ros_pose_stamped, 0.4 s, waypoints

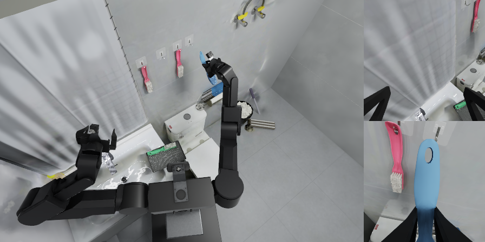R 691 -207 580, 81 45 -38, 56 -80 23, 22. L 265 308 680, 93 0 -36, -11 -96 -28, 99. Camera -119 -8 1383, 49 -3 -87, -10 -100 -2
right_pose: {position: {x: 0.6911, y: -0.2066, z: 0.5798}, orientation: {x: -0.771, y: -0.307, z: -0.553, w: 0.074}}
right_gripper: {position: 0.0222}
left_pose: {position: {x: 0.2646, y: 0.3078, z: 0.6802}, orientation: {x: -0.814, y: 0.124, z: -0.561, w: 0.084}}
left_gripper: {position: 0.0990}

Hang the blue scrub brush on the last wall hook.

right_pose: {position: {x: 0.7346, y: -0.1994, z: 0.5862}, orientation: {x: -0.794, y: -0.209, z: -0.557, w: 0.125}}
right_gripper: {position: 0.0107}
